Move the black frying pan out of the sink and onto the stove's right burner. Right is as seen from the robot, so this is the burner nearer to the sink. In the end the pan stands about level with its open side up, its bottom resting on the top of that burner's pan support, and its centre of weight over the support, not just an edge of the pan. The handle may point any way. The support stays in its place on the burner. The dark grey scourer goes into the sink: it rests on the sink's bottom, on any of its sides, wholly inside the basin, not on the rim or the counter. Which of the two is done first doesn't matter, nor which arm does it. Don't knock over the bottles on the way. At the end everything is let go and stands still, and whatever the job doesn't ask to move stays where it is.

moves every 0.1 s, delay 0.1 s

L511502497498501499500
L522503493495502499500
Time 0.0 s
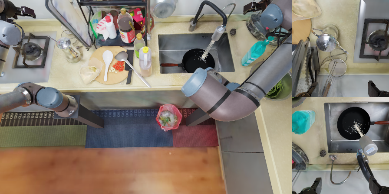C572 R638671418501588547400501499088 L346671414498588548400500496088

L545506486491503498500
L565507479488505497500
L585509473488506497494
L599510468488506497494
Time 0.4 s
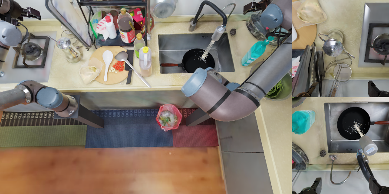C572 R638671418501588547400501499088 L356673411501591542400501499088

L609511470491506498492
L614511473493505499490
L618511480496503500492
L620511487498501501495
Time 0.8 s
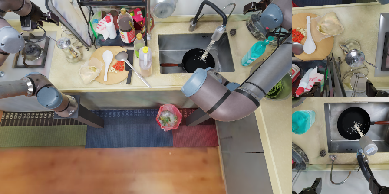C572 R638671418501588547400501499088 L377675405504594535400504503082

L622511493499499501494
L623511497
L624512501501497502495
L625512504502496502500
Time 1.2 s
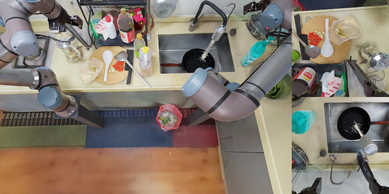C572 R638671418501588547400501499088 L410678402504594533400503503077

L625513506503496502495
L625514507504495502495
L624515508505495501495
L624516509505494501500
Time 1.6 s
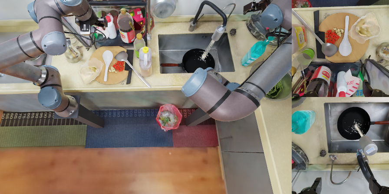C572 R638671418501588547400501499088 L436681403501594534400501501073

L624518509505494501494
L624519510505494500495
L623523510505494500495
L622525510505494499495
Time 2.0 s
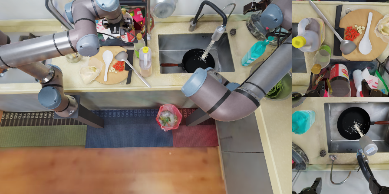C572 R638671418501588547400501499088 L469685405498592538400500495068

L621531511504493499495
L620536511503493498500
L615546510501492497494
L611555509498492496495
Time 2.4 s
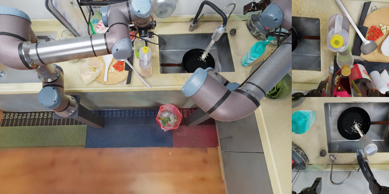C572 R638671418501588547400501499088 L498692407497591541401501490064

L604567507495491495494
L598576505493491494495
L591585503491490493495
L585592503489490492500
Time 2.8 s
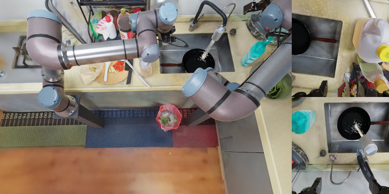C572 R638671418501588547400501499088 L521704409497592539401504484059

L580597503488489491500
L576600502487489491500
L573603502487490490500
L570604502486490490500
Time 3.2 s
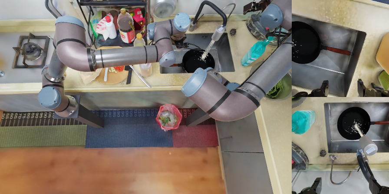C572 R638671418501588547400501499088 L543729409501596529404509473056

L567606501486490489500
L565607501486490488500
L561610501486491486500
L558611501487491484500
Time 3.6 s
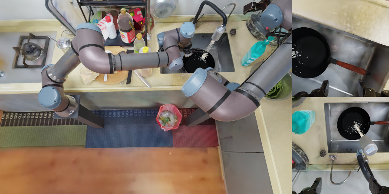C572 R638671418501588547400501499088 L560754409508598518408514464056

L551608502488493484500
L545603503489494485500
L534586503492496489500
L525570503494497492500
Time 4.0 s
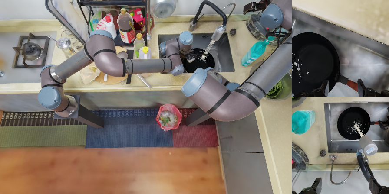C572 R638671418501588547400501499088 L573780409519598509412521457056

L515548503496498495500
L509530502498499497500
L504517502
L502509501
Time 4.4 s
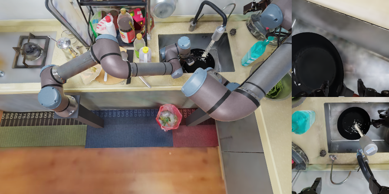C572 R638671418501588547400501499088 L577793409524597505414524454056

L501504501
L501502501
L500501501
hold
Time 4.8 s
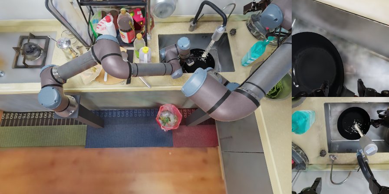C572 R638671418501588547400501499088 L578794410525597505414524454056

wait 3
L502510501501500502500
L505520502502499503500
L509537504503499505500
L513551505504498506500
L515560505504499505500
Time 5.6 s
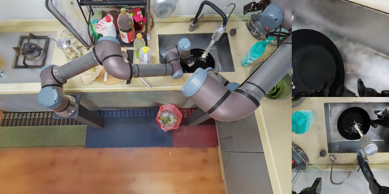C572 R638671418501588547400501499088 L579799411523597506414523454056

L515564506504499504500
L513558505503500502500
L510550504
L508541503501500501483
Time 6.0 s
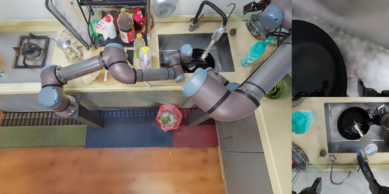C572 R638671418501588547400501499088 L582811412519598509414522454056

L507535503500500501483
L505525502500500501460
L503516501500500500460
L501509500500500500460
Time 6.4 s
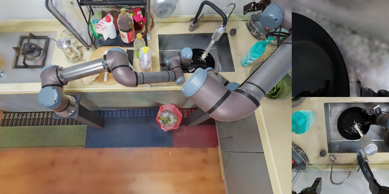C572 R638671418501588547400501499088 L584822413519598510414521454043

L500505500500500500462
L500502500500500500470
L500501500500500500484
L500500500500500500488
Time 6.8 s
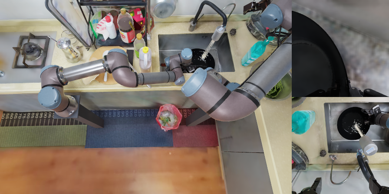C572 R638671418501588547400501499088 L584823413519598510414521454013

L500501500500500500488
L500501500500500500488
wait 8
L499493500
L498486500
L501473499
L504461499501499499490
L515440496504496495490
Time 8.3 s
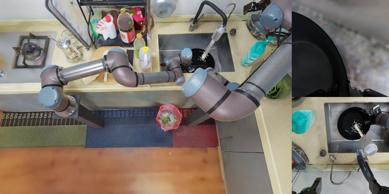C572 R638671418501588547400501499088 L584822413519598510414521454012

L524423493507494491490
L525406488509488489492
L525391485511483487493
L510382483510476487492
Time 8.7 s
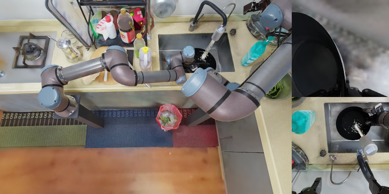C572 R638671418501588547400501499088 L587808412522596515417527450009

L495380480508471488492
L473386475505465490492
L457390472503461492492
L442399467502459494492
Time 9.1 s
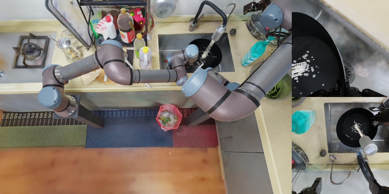C572 R638671418501588547400501499088 L586782407525593527434537435009

L432405462502458497492
L426410458502461499492
L423412455502464500492
L428409454502471500492
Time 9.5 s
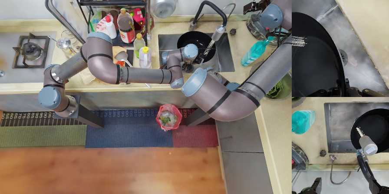C572 R638671418501588547400501499088 L573762400518592535457539419009

L433405453503477500492
L444400453503485499492
L452395452503490498492
L458393451503494498492
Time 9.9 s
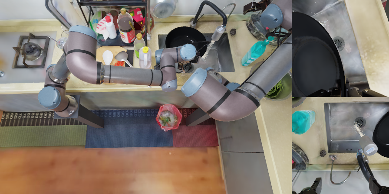C572 R638671418501588547400501499088 L556742389508592539477540411009

L462391451503496498492
L460393449503495499492
L457394448503494499492
L453403450503492499492
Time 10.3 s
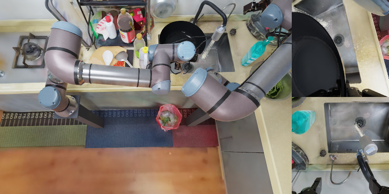C572 R638671418501588547400501499088 L546718377506591542482542411009

L449413452502490498492
L453431460502490498492
L458447468501490498492
L471464478501493499492
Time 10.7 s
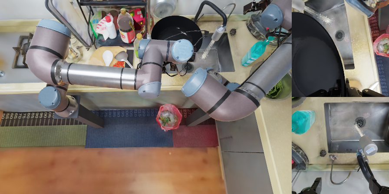C572 R638671418501588547400501499088 L535697365503590544488544411009

L481476487500495499492
L490484493
L495489497
L498492498
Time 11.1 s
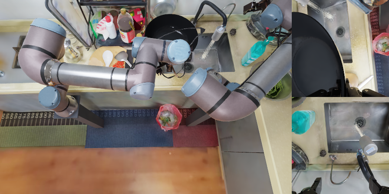C572 R638671418501588547400501499088 L528690361501590544493544411009

L499493499
L499494499
L500496499
L500498500
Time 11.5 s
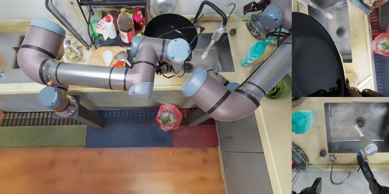C572 R638671418501588547400501499088 L528688360501590544494544410009

hold
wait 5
L490500497500497500492
L480499493500494500492
L457496486500486500492
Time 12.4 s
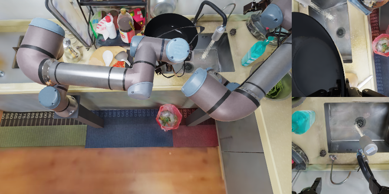C572 R638671418501588547400501499088 L527687360501590544495544410009

L438493480499480499492
L416494480499473499492
L400494482498467499492
L389497489499464499492
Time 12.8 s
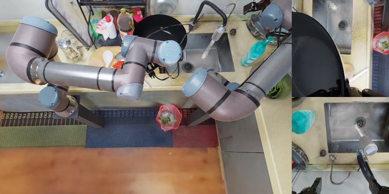C572 R638671418501588547400501499088 L514686357495590543508544410009

L383500494499461499492
L380504501499460500492
L379507505499460500492
L379510509500460500492
